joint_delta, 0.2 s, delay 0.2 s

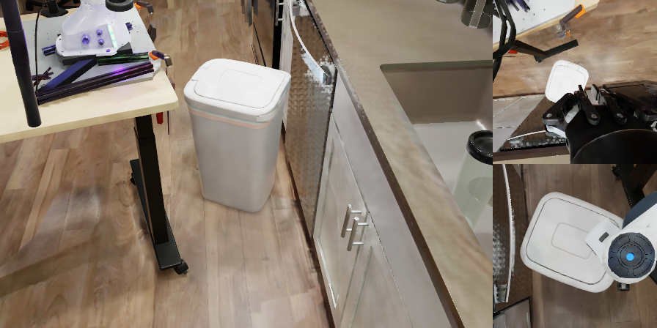R joints 5 -4 23 -146 7 138 42, 376 213 85, -10 2 -99, 32 95 -1, 28. Camera -95 -1471 701, 26 70 -66, 94 -35 1

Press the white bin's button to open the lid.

R520755467662323441770472
